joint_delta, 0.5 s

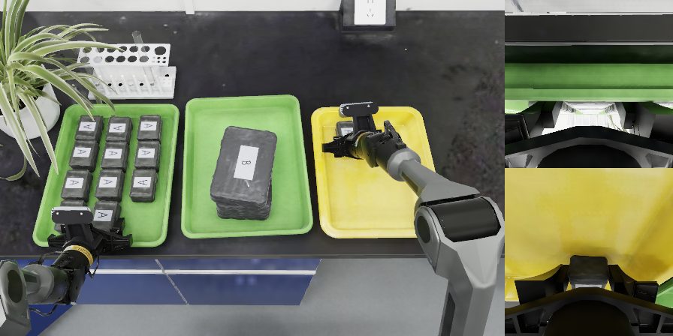R joints 11 126 -80 -8 17 11, 515 -213 28, 56 6 -83, -11 99 -1, 53. L joints 17 98 -13 20 -38 -5, 302 339 31, 75 0 -66, -1 100 -1, 62. Camera -25 6 896, 48 1 -88, 2 -100 -1

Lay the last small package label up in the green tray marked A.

R526420511482530464459 L503423491555580438499
